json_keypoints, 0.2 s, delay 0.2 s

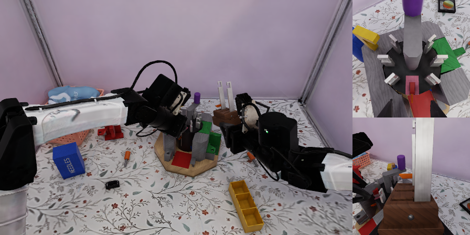R 327 -133 231, 89 39 -23, 40 -92 1, 52. L 379 17 174, 56 -39 -73, -58 -82 0, 45. Camera -171 12 679, 76 2 -65, 2 -100 0
{"right": {"points": [219.6, -179.7, 257.8, 312.4, -100.2, 230.2, 341.3, -166.2, 231.1]}, "left": {"points": [312.1, 64.3, 261.6, 360.2, -9.6, 174.0, 397.7, 43.4, 174.0]}}

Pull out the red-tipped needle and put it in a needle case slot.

{"right": {"points": [219.2, -180.0, 257.2, 320.0, -119.0, 229.6, 332.8, -148.1, 230.0]}, "left": {"points": [322.8, 53.8, 249.2, 377.5, -13.7, 163.5, 403.4, 22.1, 163.3]}}
